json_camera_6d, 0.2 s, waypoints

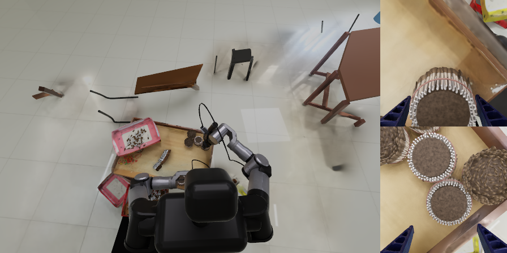R 130 132 1225, -20 29 94, 80 -51 33, 73. L 43 401 1156, 18 33 93, 58 73 -37, 75. Camera 1240, 1 -45 -89
{"right": {"position": [0.130, 0.132, 1.225], "rotation": [-0.568, -0.814, 0.126, 0.798, -0.505, 0.329], "gripper": 0.073}, "left": {"position": [0.043, 0.401, 1.156], "rotation": [0.797, -0.602, 0.058, 0.576, 0.726, -0.375], "gripper": 0.075}}

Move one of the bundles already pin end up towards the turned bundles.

{"right": {"position": [0.129, 0.133, 1.228], "rotation": [-0.622, -0.776, 0.104, 0.763, -0.572, 0.299], "gripper": 0.072}, "left": {"position": [0.039, 0.394, 1.136], "rotation": [0.795, -0.604, 0.057, 0.577, 0.725, -0.375], "gripper": 0.076}}
